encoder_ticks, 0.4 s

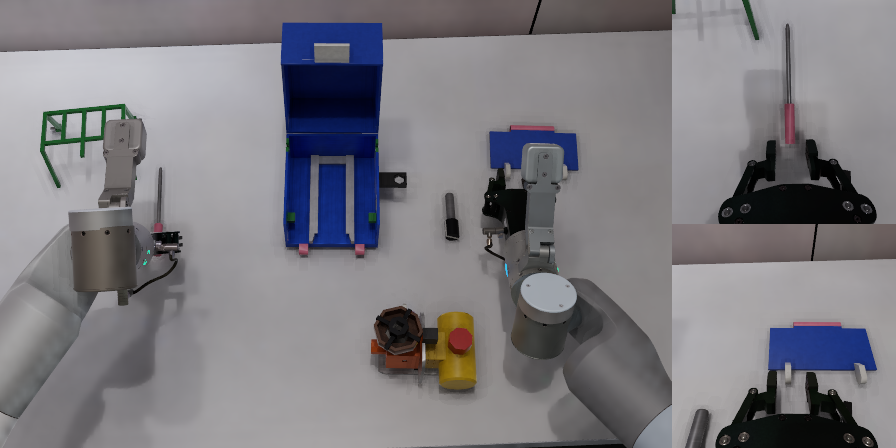R joints 49 40 -71 -74 77 3 -36, 662 -305 33, 91 -11 -40, -12 -99 0, 26. L joints -61 30 61 -74 -118 51 68, 602 165 53, 47 -1 -89, -3 -100 -1, 27. Camera 114 -25 1039, 45 -4 -89, -9 -100 0
2601,2502,1236,1202,2923,2082,1643,26,1358,2386,2736,1205,704,2630,2822,27

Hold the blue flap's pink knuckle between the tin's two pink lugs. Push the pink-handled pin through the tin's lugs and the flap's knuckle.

2604,2489,1235,1225,2919,2081,1652,25,1358,2383,2743,1217,719,2627,2801,17
